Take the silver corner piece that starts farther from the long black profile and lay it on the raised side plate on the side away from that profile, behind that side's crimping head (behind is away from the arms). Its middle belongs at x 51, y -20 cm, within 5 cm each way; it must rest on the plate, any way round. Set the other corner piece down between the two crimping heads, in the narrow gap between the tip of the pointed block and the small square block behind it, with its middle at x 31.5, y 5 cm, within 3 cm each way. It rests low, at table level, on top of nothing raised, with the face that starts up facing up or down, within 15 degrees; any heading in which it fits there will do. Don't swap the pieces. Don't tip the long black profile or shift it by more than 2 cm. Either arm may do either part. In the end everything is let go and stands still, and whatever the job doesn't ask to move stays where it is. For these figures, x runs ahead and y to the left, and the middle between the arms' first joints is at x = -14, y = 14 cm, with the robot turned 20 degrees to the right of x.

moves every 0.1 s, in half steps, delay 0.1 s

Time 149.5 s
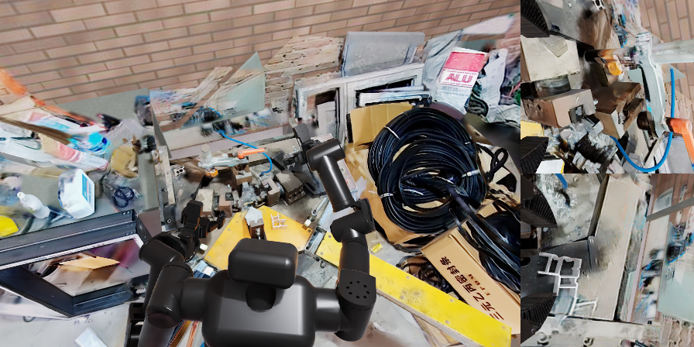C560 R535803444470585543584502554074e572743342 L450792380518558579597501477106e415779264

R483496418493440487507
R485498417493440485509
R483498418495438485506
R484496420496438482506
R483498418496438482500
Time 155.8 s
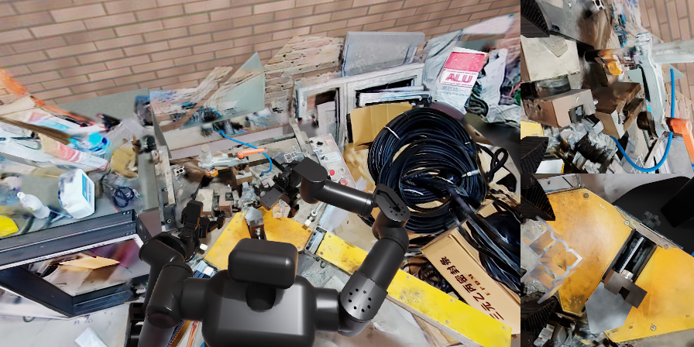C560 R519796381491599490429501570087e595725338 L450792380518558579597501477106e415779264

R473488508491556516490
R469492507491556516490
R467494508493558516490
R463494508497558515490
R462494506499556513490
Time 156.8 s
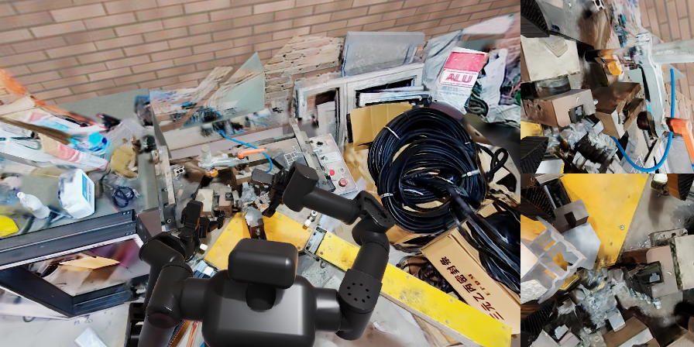C560 R505796385467594506521501598087e585738339 L450792380518558579597501477106e415779264

R472482521501562496490e451452536
R465480518498576492490e443452538
R459474518493590489490e440444536
R457468520488604484490e437438537
R465466526483618479490e430438536
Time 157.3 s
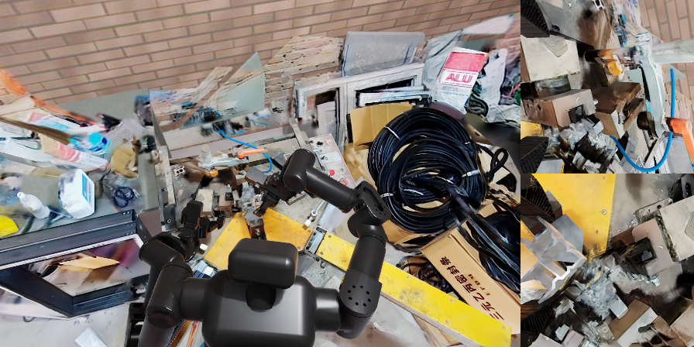C560 R498798386469594515544501590087e580731344 L450792380518558579597501477106e415779264

R481472533475628471490e426440533
R499484533467630464490e423444530
R513504530465620463490e422456526
R515522523466602467490e426470519
R510552518481556478490e445492510
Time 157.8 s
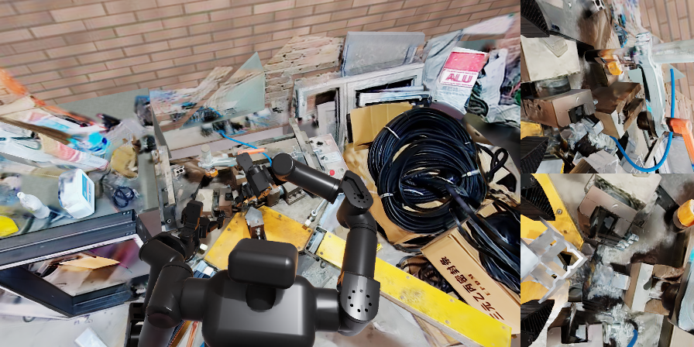C560 R490795390490598514592504540087e568725349 L450792380518558579597501477106e415779264

R500572516496514493490
R496568509
R497558503
R494538501
R496522501
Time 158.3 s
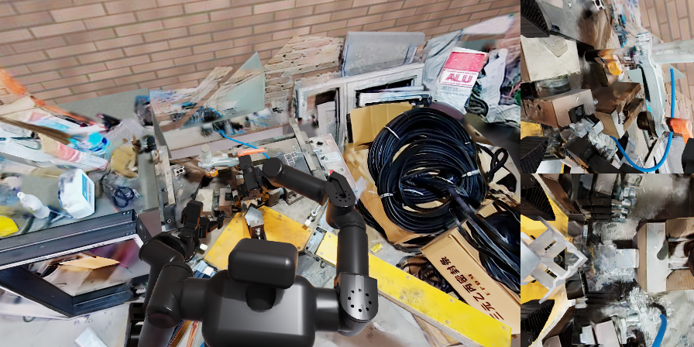C560 R490811393498599510597499525087e560727349 L450792380518558579597501477106e415779264

R496508501
hold
R496498501
R496498501
R496498501
R496498501
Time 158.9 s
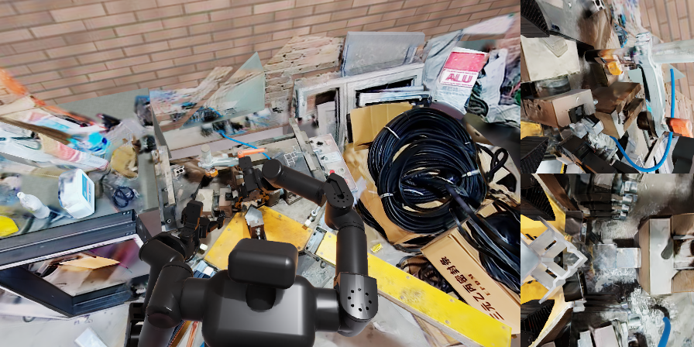C560 R490813393498600510597499525087e559729349 L450792380518558579597501477106e415779264

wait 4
R500502498
R499506496
R500510492
R503514493
R503516495
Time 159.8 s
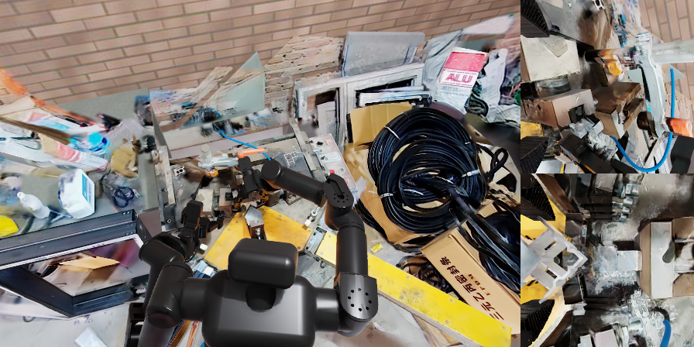C560 R490813393498599510597500525087e559729349 L450792380518558579597501477106e415779264

R502516498
R502516498
R502514498
R502514498
R500514498
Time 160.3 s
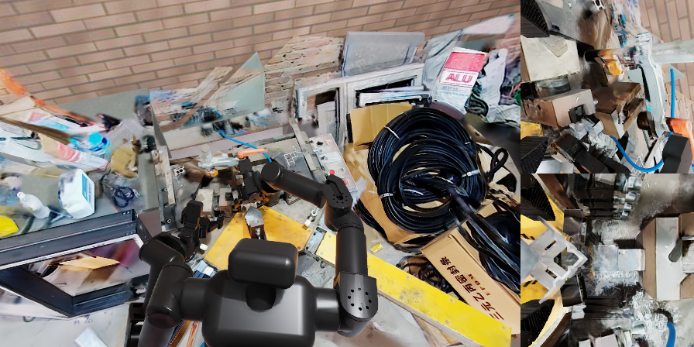C560 R490816393498599510597500525087e559730349 L450792380518558579597501477106e415779264

R499516496
R501516496
R501516496
R502510498
R502510498
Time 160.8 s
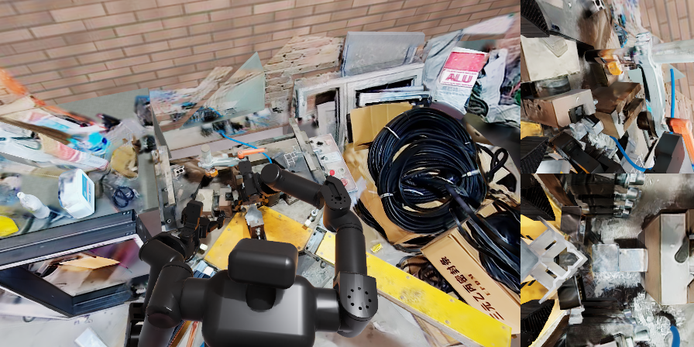C560 R490819392498599510597500525087e558731348 L450792380518558579597501477106e415779264

R502514498
R501516496
R499516496
R500514498
R502516498
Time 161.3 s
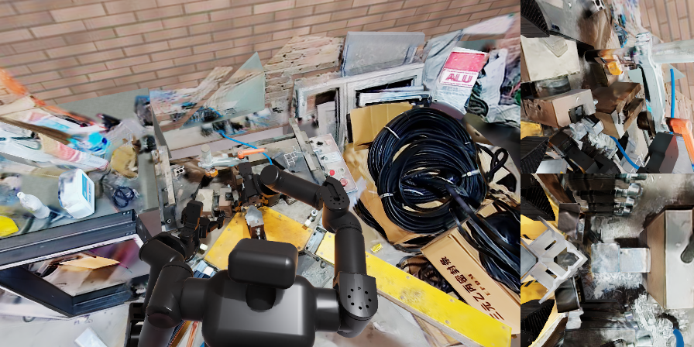C560 R490822392498599510597500525087e557732348 L450792380518558579597501477106e415779264

R502516498
R501516496
R501514496
R502514498
R502510498
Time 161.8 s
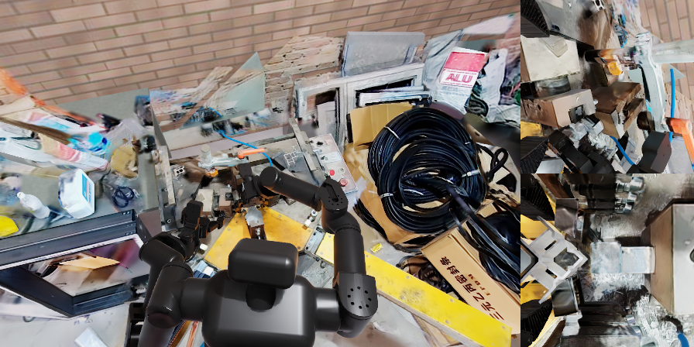C560 R490825392498599510597500525087e557734348 L450792380518558579597501477106e415779264

R502512498e499516494
R500514498e499518494
R499516496
R499514496
R499514496
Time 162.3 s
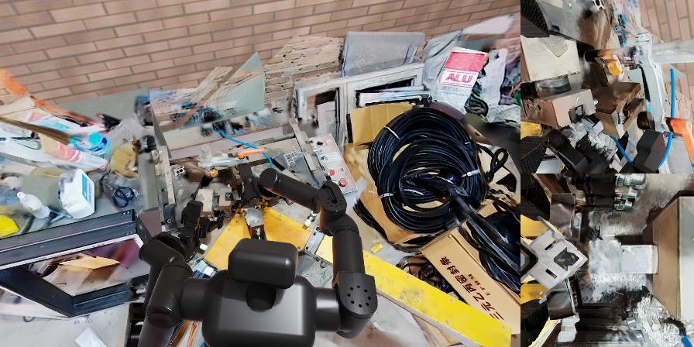C560 R490827393498599510597500525087e556736347 L450792380518558579597501477106e415779264

R501514496
R502514498
R502516498
R501516496
R501516496
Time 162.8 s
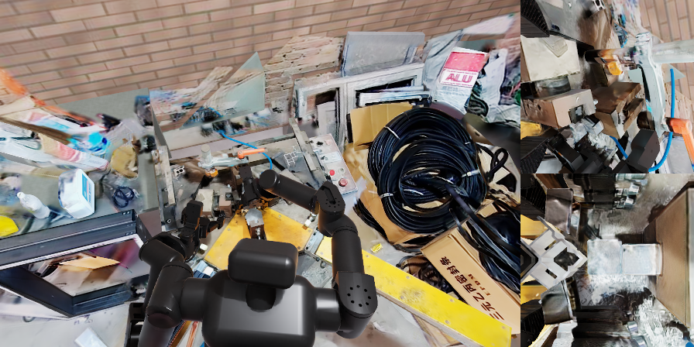C560 R490830393498599510597500525087e555737347 L450792380518558579597501477106e415779264

R500510498
R500506498
R502504498
R502504498
R502502498
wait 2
R502502498500502500514
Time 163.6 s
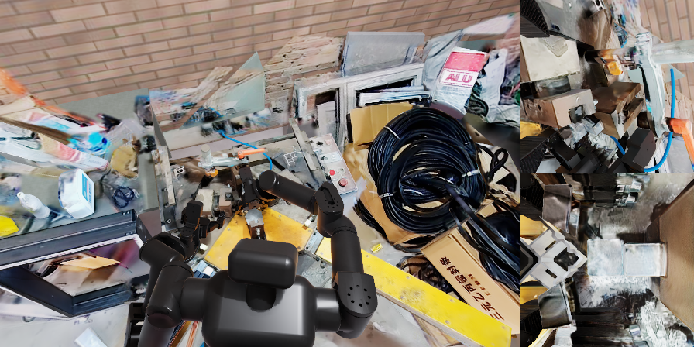C560 R490831392498599510597500525087e554738346 L450792380518558579597501477106e415779264

R502502498500502500509
R500500498500500500507
hold
hold
hold
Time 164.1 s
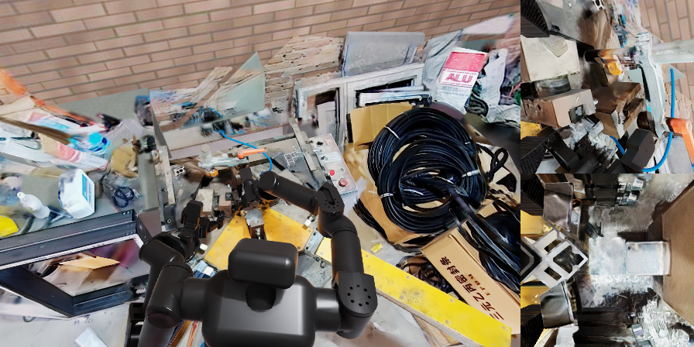C560 R490832392498599510597500525096e555737346 L450792380518558579597501477106e415779264

hold
R500460500
R502424498
R500404502
R502404500
R506400492
R511396487
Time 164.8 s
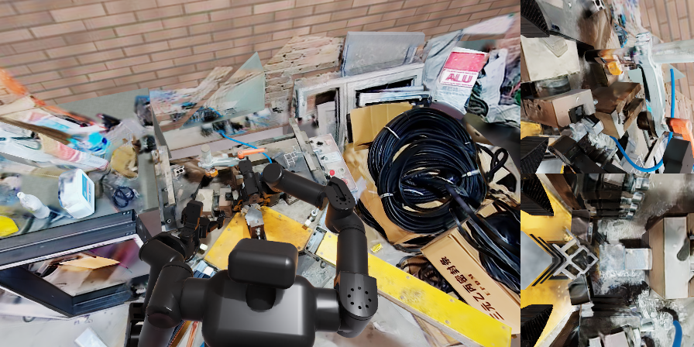C560 R491813390498600509597499524096e562731348 L450792380518558579597501477106e415779264

R516396480
R521394475
R513436485e531452501
R504478499e511468504
R505502503
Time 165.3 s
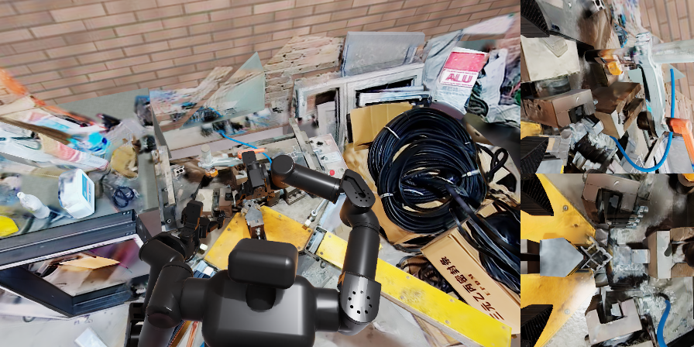C560 R494791385497599510597500525096e571722349 L450792380518558579597501477106e415779264

hold
hold
hold
hold
hold
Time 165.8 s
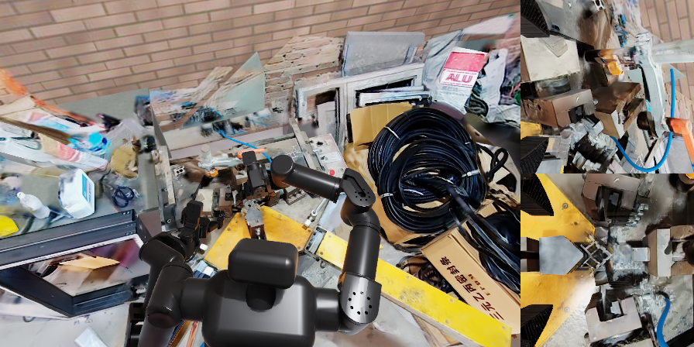C560 R494792386498599510597500525096e571721349 L450792380518558579597501477106e415779264

hold
hold
hold
hold
hold
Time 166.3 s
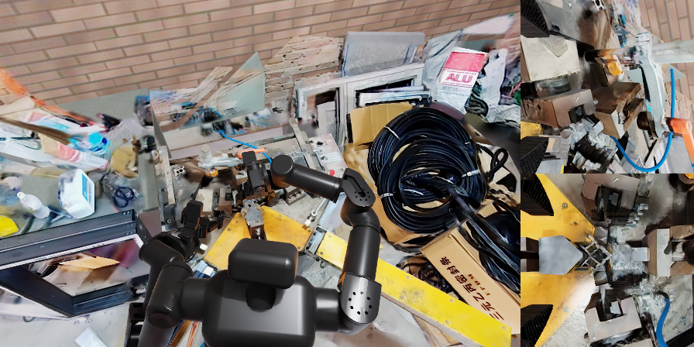C560 R494792386498599510597500525096e571721349 L450792380518558579597501477106e415779264

hold
hold
hold
hold
hold
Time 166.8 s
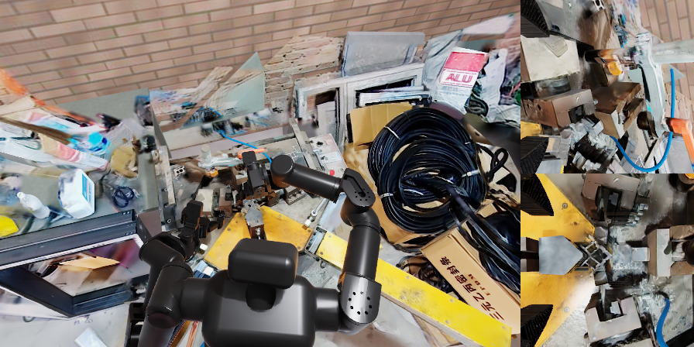C560 R494792386498599510597500525096e571721349 L450792380518558579597501477106e415779264

done
